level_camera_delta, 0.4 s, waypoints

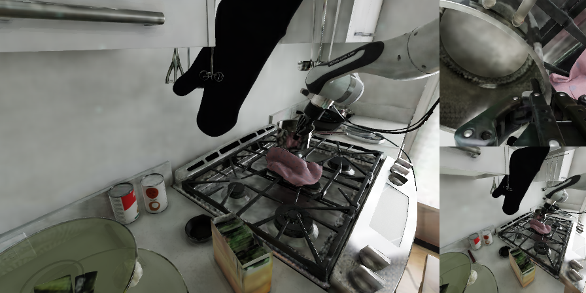R 335 376 877, -35 92 19, -13 15 -98, 8. Camera 503, -1 43 90, 100 1 0

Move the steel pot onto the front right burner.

R502464498500500500492
